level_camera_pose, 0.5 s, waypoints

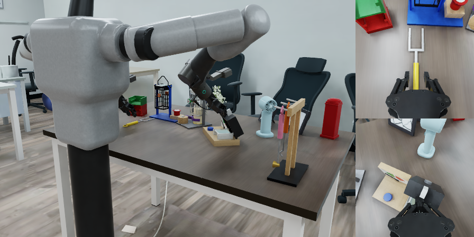R 189 302 1194, 58 71 40, 57 0 -82, 0. L -225 361 1440, 38 76 52, 80 0 -59, 34. Camera 417, 0 26 97, 100 0 0
R547576548558571540557500418000 L444590610538576552580500441034

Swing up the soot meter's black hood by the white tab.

R555573549558571540557500418000 L444590610538576552580500441032
